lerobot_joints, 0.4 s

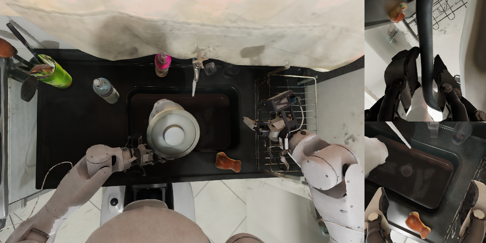R joints 17 12 7 -126 10 3 61, 389 -337 457, 60 33 -73, 41 -91 -7, 98. L joints 86 -64 -55 -115 -61 43 -13, 265 -69 264, 14 -94 -30, 82 -6 57, 16. Camera 306 -8 1079, 8 -14 -99, -1 -99 14
{"right_j1.pos": 17.4, "right_j2.pos": 11.9, "right_j3.pos": 6.9, "right_j4.pos": -126.1, "right_j5.pos": 10.2, "right_j6.pos": 2.6, "right_j7.pos": 60.6, "right_grip.pos": 82, "left_j1.pos": 86.0, "left_j2.pos": -64.2, "left_j3.pos": -54.5, "left_j4.pos": -115.0, "left_j5.pos": -61.0, "left_j6.pos": 43.2, "left_j7.pos": -13.5, "left_grip.pos": 13}

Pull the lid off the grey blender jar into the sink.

{"right_j1.pos": 15.0, "right_j2.pos": -0.4, "right_j3.pos": 5.1, "right_j4.pos": -127.3, "right_j5.pos": 8.7, "right_j6.pos": 14.7, "right_j7.pos": 62.7, "right_grip.pos": 73, "left_j1.pos": 77.6, "left_j2.pos": -70.2, "left_j3.pos": -49.9, "left_j4.pos": -100.4, "left_j5.pos": -70.7, "left_j6.pos": 45.7, "left_j7.pos": -11.8, "left_grip.pos": 0}
